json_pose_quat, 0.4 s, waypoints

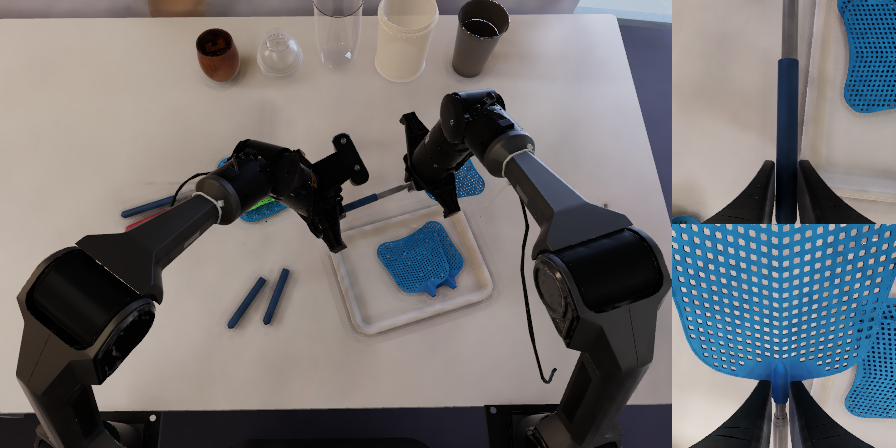R 386 -140 83, 8 17 -98, -92 -36 -14, 9. L 338 -13 82, 14 -37 -92, -93 -37 1, 13. Camera 2 -7 858, 38 -1 -93, -1 -100 0
{"right": {"position": [0.386, -0.140, 0.083], "rotation": [0.095, -0.825, 0.556, 0.016], "gripper": 0.009}, "left": {"position": [0.338, -0.013, 0.082], "rotation": [0.118, 0.811, -0.549, 0.165], "gripper": 0.013}}

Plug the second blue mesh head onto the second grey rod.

{"right": {"position": [0.372, -0.116, 0.084], "rotation": [0.103, -0.830, 0.546, 0.040], "gripper": 0.000}, "left": {"position": [0.352, -0.037, 0.102], "rotation": [0.129, 0.806, -0.535, 0.218], "gripper": 0.000}}
